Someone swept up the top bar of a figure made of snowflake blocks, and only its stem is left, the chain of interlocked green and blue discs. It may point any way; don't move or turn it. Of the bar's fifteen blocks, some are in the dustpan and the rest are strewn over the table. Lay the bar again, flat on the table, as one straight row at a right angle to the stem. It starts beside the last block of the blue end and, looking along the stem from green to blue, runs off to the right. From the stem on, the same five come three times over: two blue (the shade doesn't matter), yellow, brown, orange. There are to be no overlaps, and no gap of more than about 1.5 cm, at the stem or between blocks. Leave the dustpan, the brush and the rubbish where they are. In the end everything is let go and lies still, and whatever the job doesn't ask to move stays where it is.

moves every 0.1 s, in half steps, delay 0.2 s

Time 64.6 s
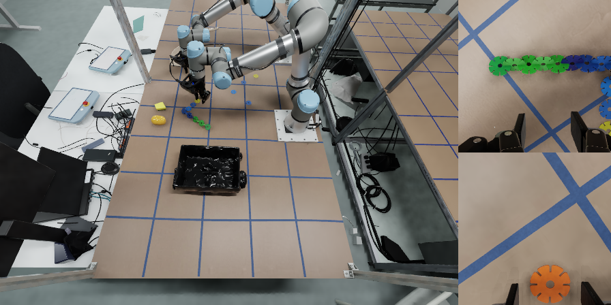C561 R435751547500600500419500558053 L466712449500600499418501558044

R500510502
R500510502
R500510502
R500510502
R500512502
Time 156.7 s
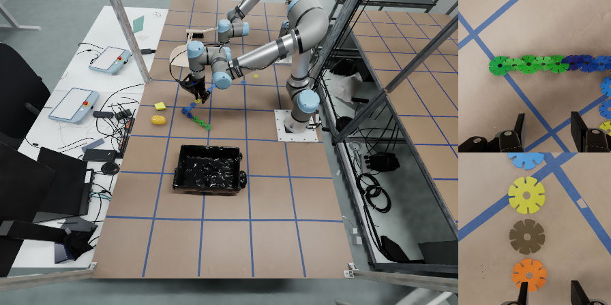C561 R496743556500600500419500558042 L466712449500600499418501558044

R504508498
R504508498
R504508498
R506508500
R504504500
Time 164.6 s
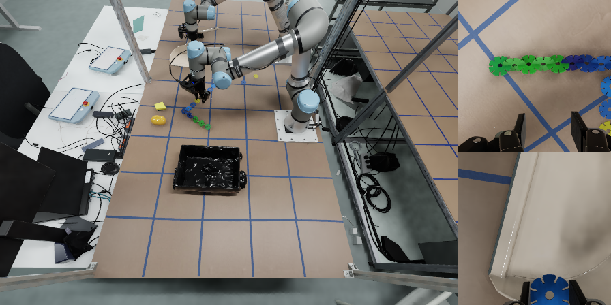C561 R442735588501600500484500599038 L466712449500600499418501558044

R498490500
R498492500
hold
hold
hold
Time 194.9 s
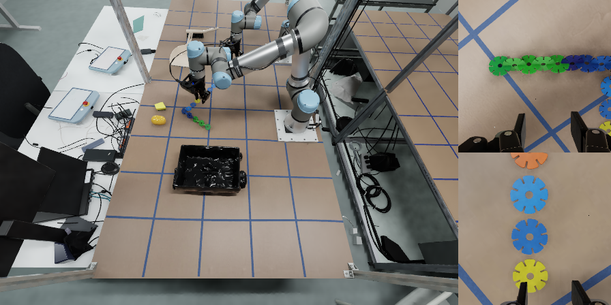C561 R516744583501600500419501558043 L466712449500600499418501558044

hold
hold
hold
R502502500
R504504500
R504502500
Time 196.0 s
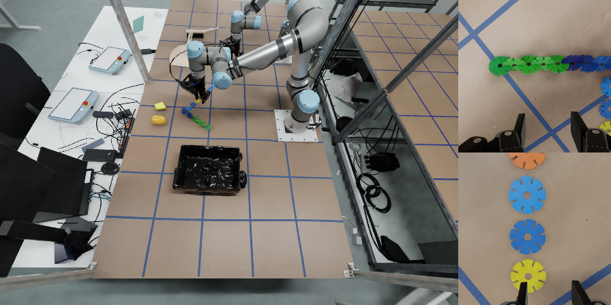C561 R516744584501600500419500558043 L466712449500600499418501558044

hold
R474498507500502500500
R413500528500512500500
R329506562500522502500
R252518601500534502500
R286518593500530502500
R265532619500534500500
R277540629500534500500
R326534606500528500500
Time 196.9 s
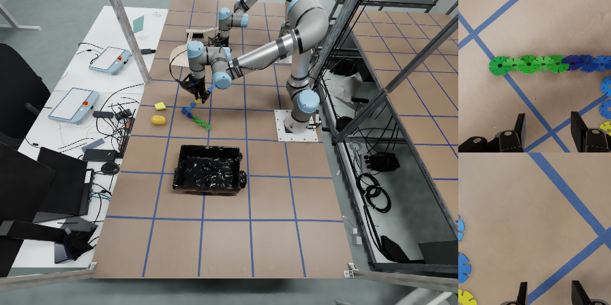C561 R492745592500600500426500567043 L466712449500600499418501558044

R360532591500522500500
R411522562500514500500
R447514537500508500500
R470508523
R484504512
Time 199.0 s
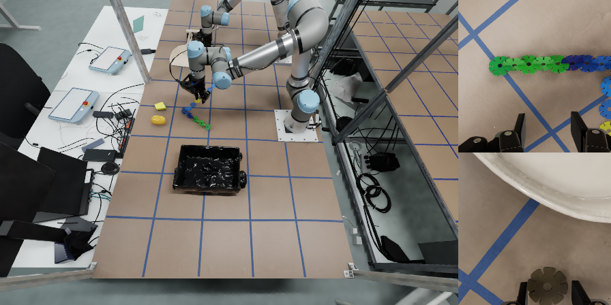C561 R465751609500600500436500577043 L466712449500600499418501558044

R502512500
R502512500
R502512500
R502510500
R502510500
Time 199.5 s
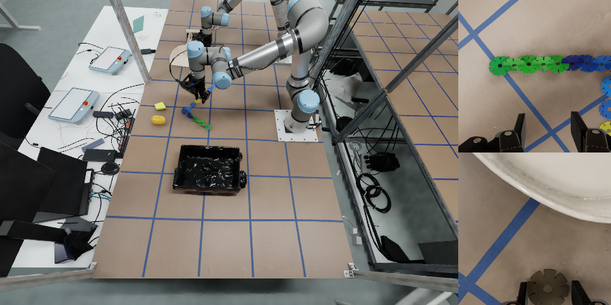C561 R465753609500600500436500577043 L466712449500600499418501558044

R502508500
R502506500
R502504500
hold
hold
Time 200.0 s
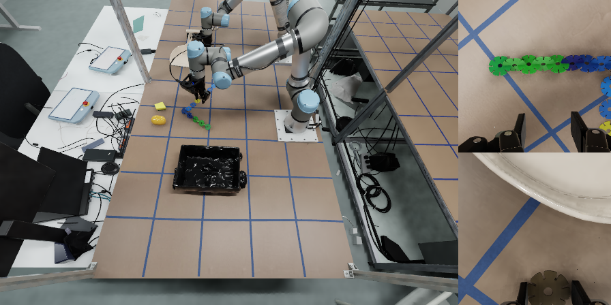C561 R465754609500600500436500577043 L466712449500600499418501558044

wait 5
R500502500
hold
hold
hold
hold
R500500500
R500498500
hold
hold
hold
hold
R500494500500500500493
R500490500500500500493
R500482500500500500493
R500474500
R520448494
R538424487
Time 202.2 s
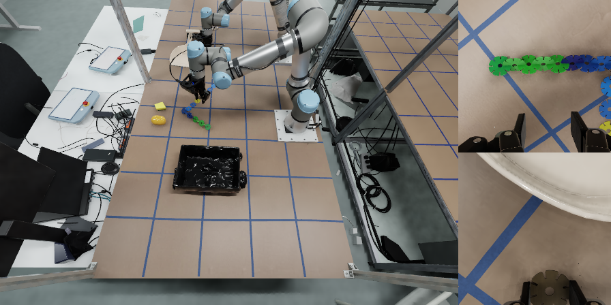C561 R465754609501600500436501577038 L466712449500600499418501558044

R536432487
R532448489
R520468492
R510482496
R504488496
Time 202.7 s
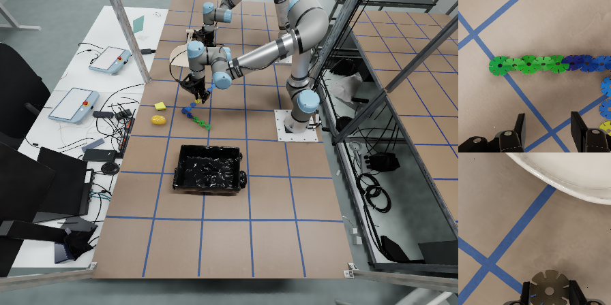C561 R469746608501600500436500577038 L466712449500600499418501558044

R502492498
R500494498
hold
hold
hold
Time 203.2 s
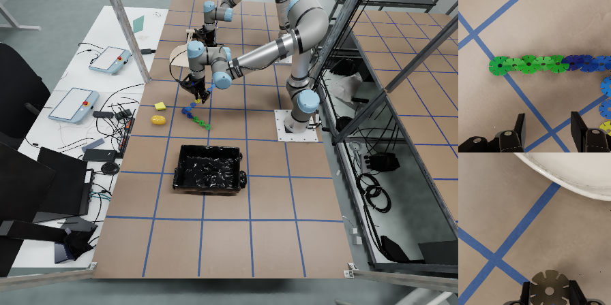C561 R470744608500600500436500577038 L466712449500600499418501558044

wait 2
R514502494
R552504477500494500500
R607510454500486500500
R671516432500476500500
R726522419500468500500
R691520434500474500500
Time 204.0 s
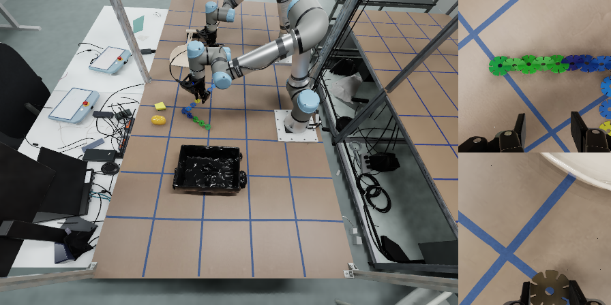C561 R476744605500600500435500576038 L466712449500600499418501558044

R713526435500470500500
R719530441500470500500
R717532447500472500500
R685528458500476500500
R631520473500484500500
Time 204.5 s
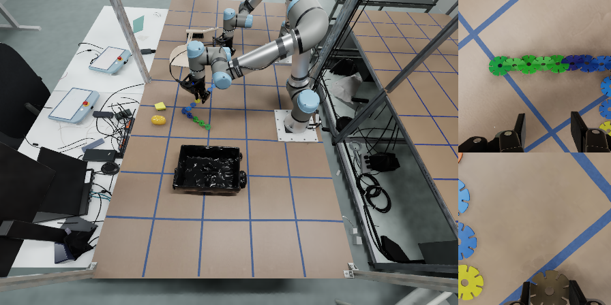C561 R507747594500600500424500565038 L466712449500600499418501558044

R580514484500490500500
R542508491
R520504496
R510502498
R506502500
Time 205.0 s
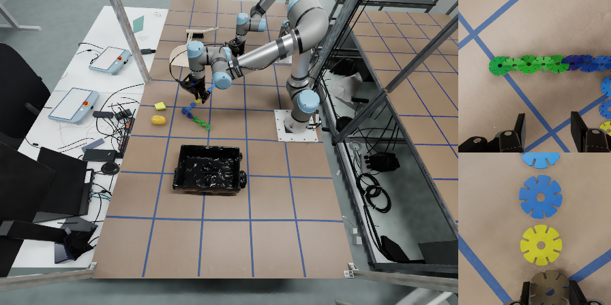C561 R525750590500600500419500559038 L466712449500600499418501558044

hold
hold
hold
hold
hold
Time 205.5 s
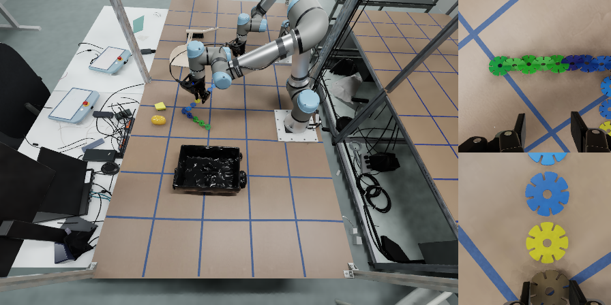C561 R527750590500600500419500558038 L466712449500600499418501558044

R498504500
R500514502
R500520502
R502520502
R502514502
R502510502
R500506502
hold
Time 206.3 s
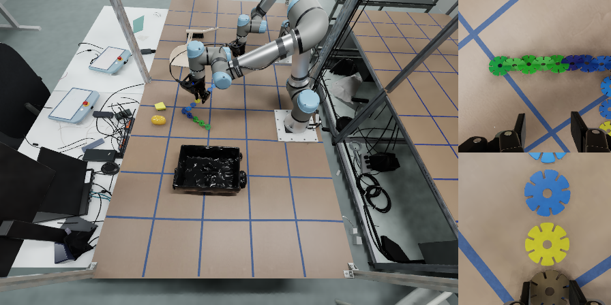C561 R526752590500600500419500558038 L466712449500600499418501558044

hold
hold
hold
R500492500500500500505
R500484500500500500505
R486454512500500500505
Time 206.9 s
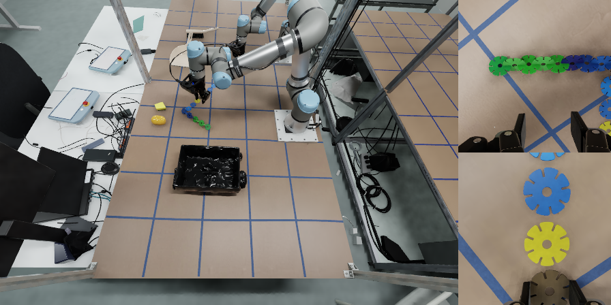C561 R526753590500600500419500558038 L466712449500600499418501558044

R471426525500500500505
R471432525
R476446521
R484466512
R490480506
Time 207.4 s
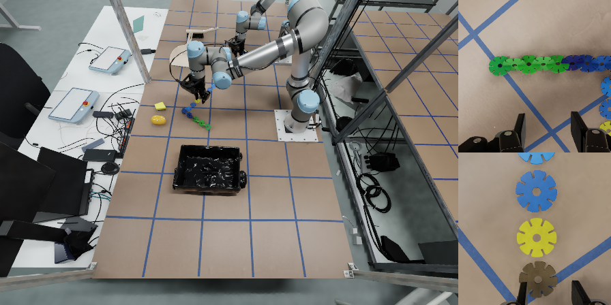C561 R525747592501600500419501558043 L466712449500600499418501558044

R494488502
R496492500
R496496500
R498498498
hold
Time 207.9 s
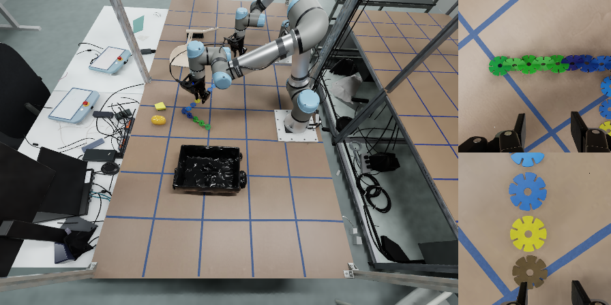C561 R523744594501600500419501558043 L466712449500600499418501558044

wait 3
R490502506500506500500
R463504525500522500500
R423508554500546500500
R380514589500572500500
R349522621500594500500
R331530648500606500500
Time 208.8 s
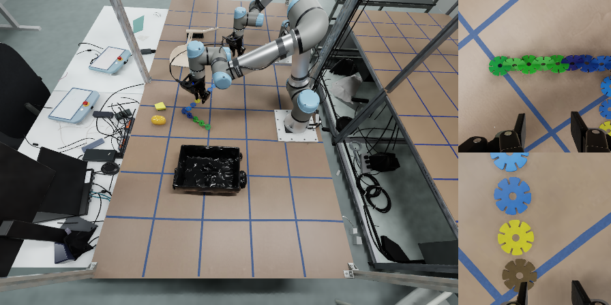C561 R519744596500600500424500565043 L466712449500600499418501558044

R333538660500610500500
R353540655500600500500
R389534628500580500500
R428526590500554500500
R459516557500532500500
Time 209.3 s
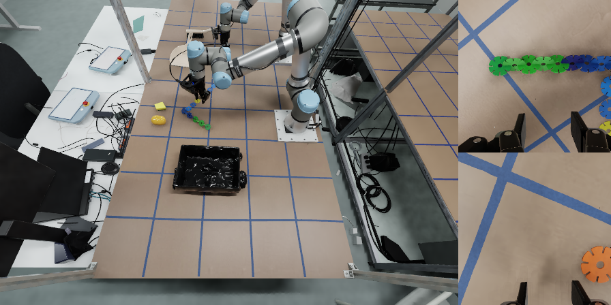C561 R495748616500600500466500594043 L466712449500600499418501558044

R479510530500516500500
R490506516500508500500
R496504508
R498502506
hold
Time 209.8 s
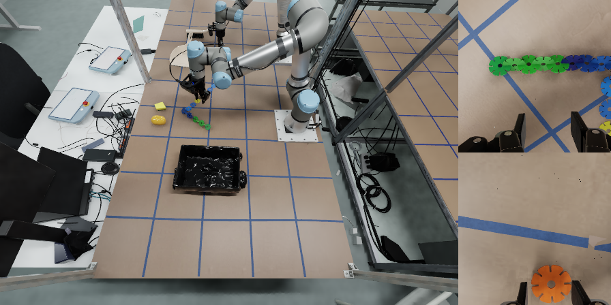C561 R488750625500600500483500599043 L466712449500600499418501558044

hold
hold
hold
hold
hold
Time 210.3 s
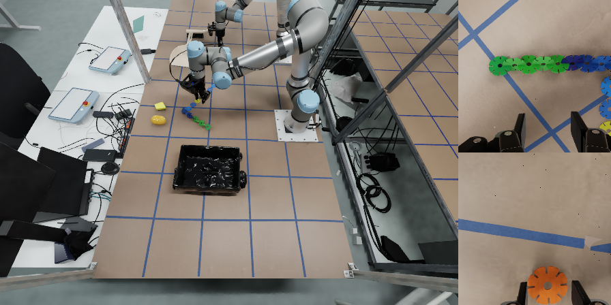C561 R488751625500600500484500599043 L466712449500600499418501558044

R502502498
R502504498
R502506498
R502508498
R502510498
R502510498
R502510498
R502510498
R502510498
R502510498
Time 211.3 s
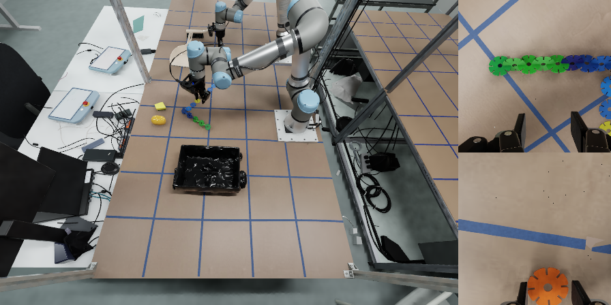C561 R488752625500600500484500599043 L466712449500600499418501558044

R500510500
R500512500
R502510500
R502508500
R502506498
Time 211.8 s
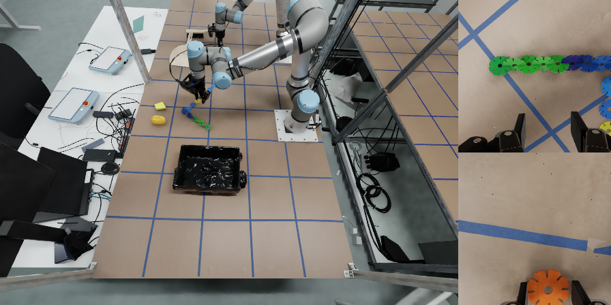C561 R488753625500600500484500599043 L466712449500600499418501558044

R502504498
hold
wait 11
R500496500500500500493
R500494500500500500493
R500484500500500500493
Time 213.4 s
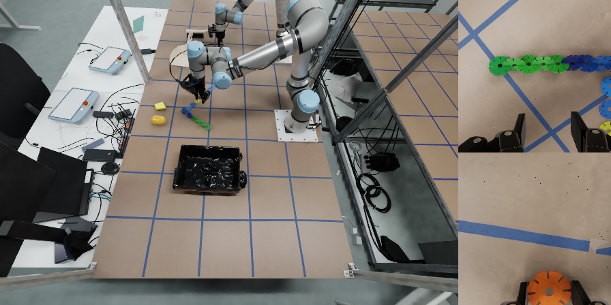C561 R488754625500600500484500599043 L466712449500600499418501558044

R500474500
R500500500
R500500500
R498504500
R498504500
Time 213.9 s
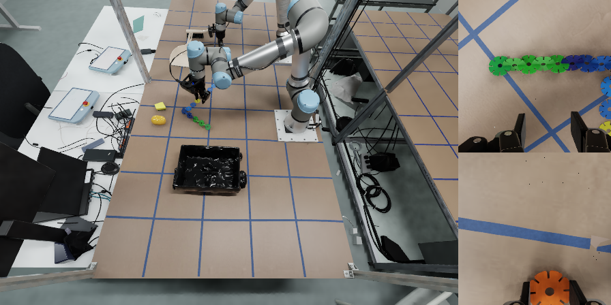C561 R489753625500600500484500599038 L466712449500600499418501558044

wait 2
R500498500
R500496500
R500484500
R500474500
R518450492
R534428483
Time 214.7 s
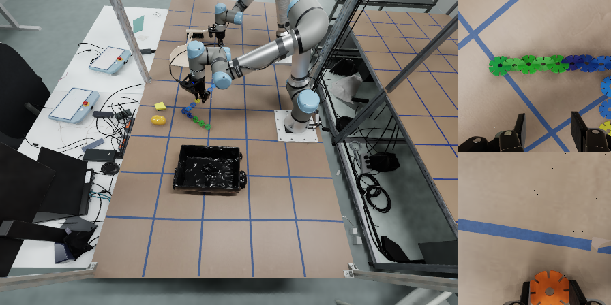C561 R489753625500600500484500599038 L466712449500600499418501558044

R532436483
R528454485
R518472492
R510484496
R504492498
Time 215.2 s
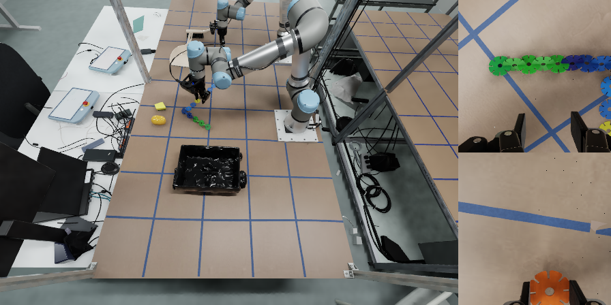C561 R492746623500600500484500599038 L466712449500600499418501558044

R502494498
hold
hold
hold
hold
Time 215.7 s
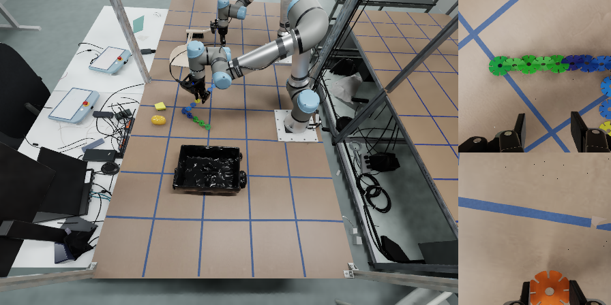C561 R493744623500600500484500599038 L466712449500600499418501558044

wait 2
R508502494500494500500
R530504477500482500500
R563508453500462500500
R600512428500440500500
R636518407500420500500
R664524396500406500500
R678528396500398500500
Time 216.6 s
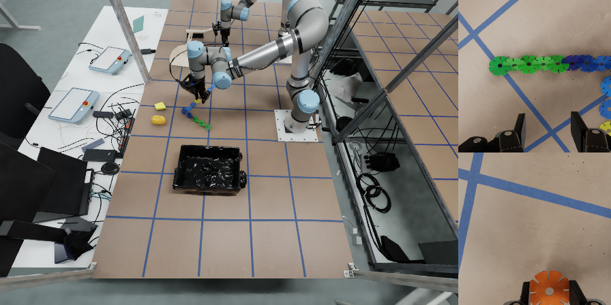C561 R499745618500600500471500596038 L466712449500600499418501558044

R678530404500400500500
R660528420500412500500
R627522441500432500500
R585516462500454500500
R552510479500472500500
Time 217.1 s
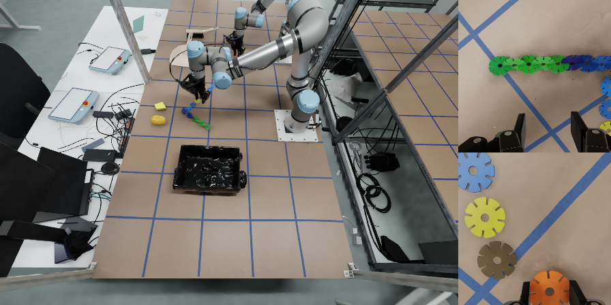C561 R522749604500600500432500573038 L466712449500600499418501558044

R526504489500486500500
R512502496500494500500
R506500498
hold
hold
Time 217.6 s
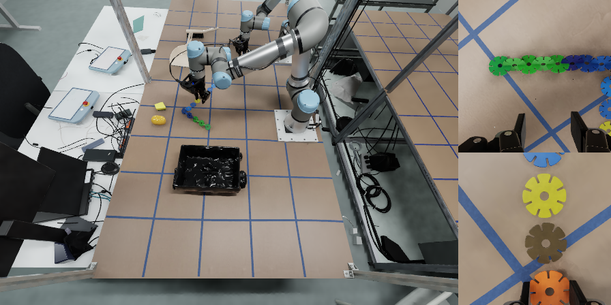C561 R533750599500600500419500559038 L466712449500600499418501558044

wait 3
R498502500
R498504502
R500506502
R500508502
R502510502
R502510502
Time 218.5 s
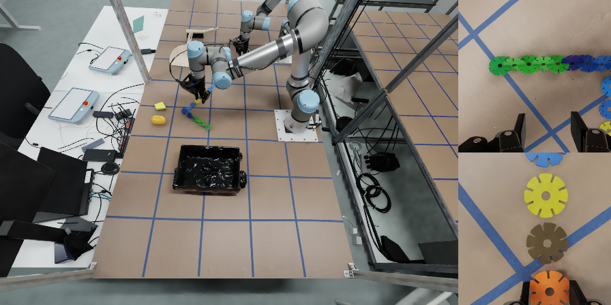C561 R533751599500600500419500558038 L466712449500600499418501558044

R502510502
R502510502
R502510502
R502510502
R500508502
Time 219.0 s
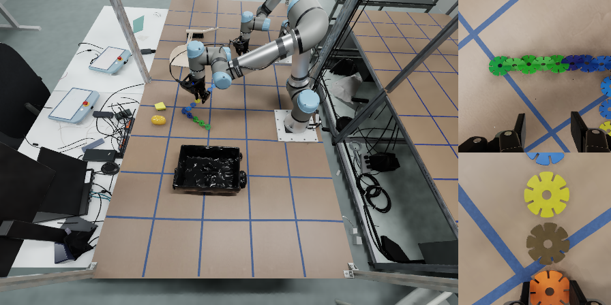C561 R533752599500600500419500558038 L466712449500600499418501558044

R500506502
R500504502
hold
hold
hold
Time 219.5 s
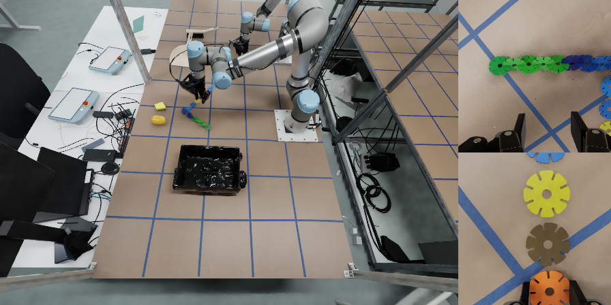C561 R533753599500600500419500558038 L466712449500600499418501558044

R502494500500500500505
R500486500500500500505
R500444500500500500505
R500402500500500500505
R496408500
R498426500
R498454500
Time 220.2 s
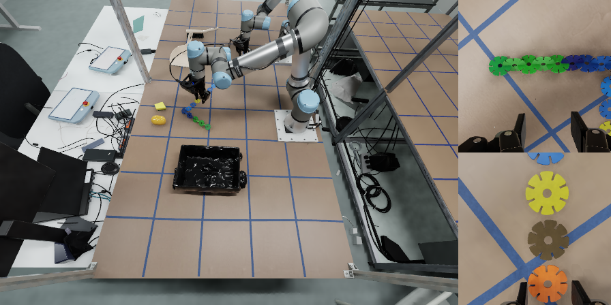C561 R533748599501600500419501558043 L466712449500600499418501558044

R498474500
R498486500
R498492500
R498494500
hold
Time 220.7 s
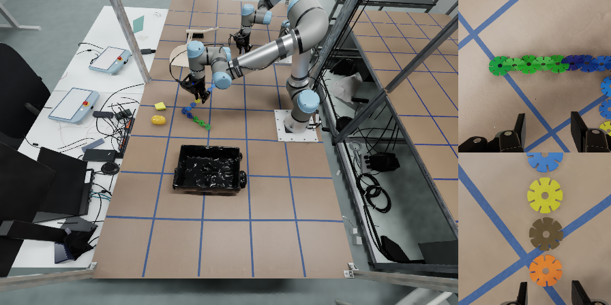C561 R533741599501600500419501558043 L466712449500600499418501558044

hold
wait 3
R498492500
R494462500
R494418500
R498374500
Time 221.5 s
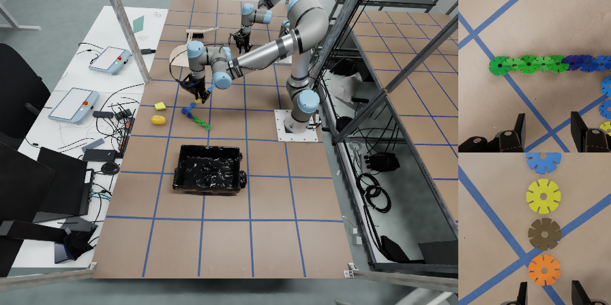C561 R533740600500600500419500558043 L466712449500600499418501558044

R506344500
R518338500
R522362500
R520402500
R514440500
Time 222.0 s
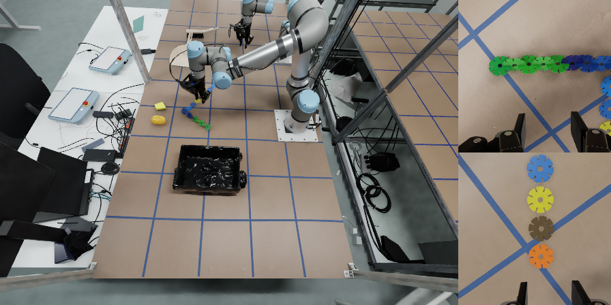C561 R533722600500600500419500558043 L466712449500600499418501558044

R508468500
R504484500
R502494500
hold
hold
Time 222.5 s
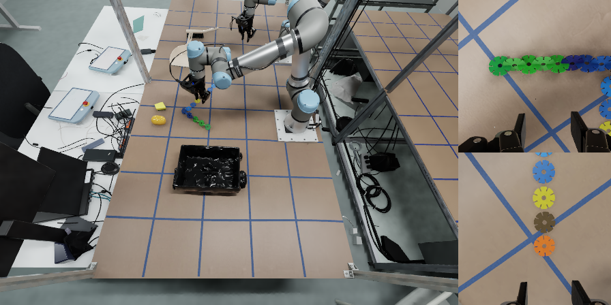C561 R535712599500600500419500558043 L466712449500600499418501558044

R498506500
R498506500
R498506500
R500506500
R502504500
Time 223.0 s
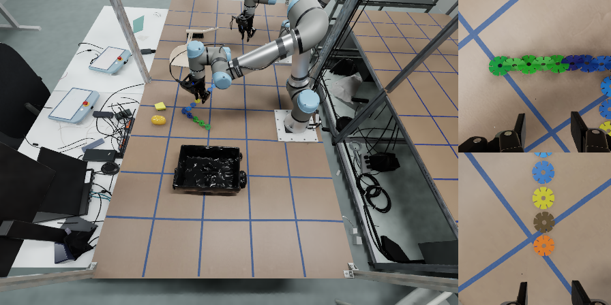C561 R535712600500600500419500558043 L466712449500600499418501558044

hold
hold
hold
hold
hold
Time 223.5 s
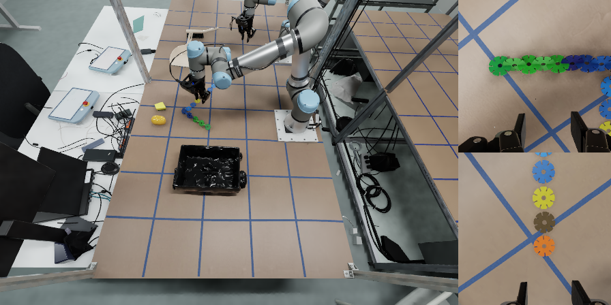C561 R535713600500600500419500558043 L466712449500600499418501558044

hold
hold
hold
hold
hold
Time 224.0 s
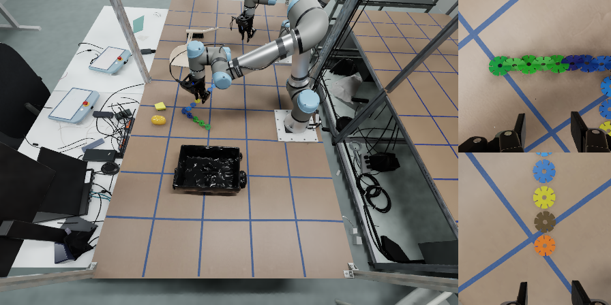C561 R535713600501600500419501558043 L466712449500600499418501558044

hold
hold
hold
hold
hold
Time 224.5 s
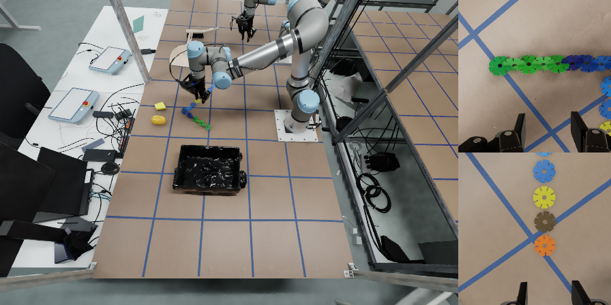C561 R535713600501600500419501558043 L466712449500600499418501558044

done
